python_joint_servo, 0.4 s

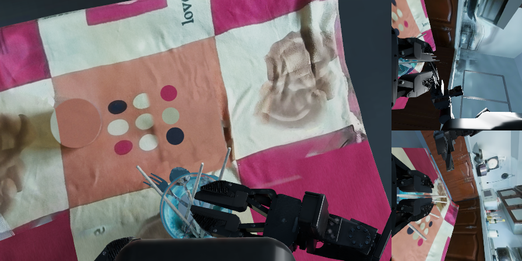R joints 49 -54 17 -138 -23 -5 10, 199 -29 222, 49 84 -24, 82 -54 -19, 12. L joints 4 73 -79 -112 13 -60 16, 144 74 265, 51 -85 11, -86 -49 15, 27. Camera 151 -6 1143, 18 -5 -98, -26 -97 0
right.servo_j([0.847, -0.938, 0.301, -2.409, -0.393, -0.089, 0.176])
right.gripper.move(0.012)
left.servo_j([0.070, 1.268, -1.373, -1.957, 0.220, -1.041, 0.277])
left.gripper.move(0.027)

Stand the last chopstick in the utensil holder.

right.servo_j([1.111, -1.113, 0.027, -2.414, -0.538, -0.286, 0.230])
right.gripper.move(0.017)
left.gripper.move(0.029)
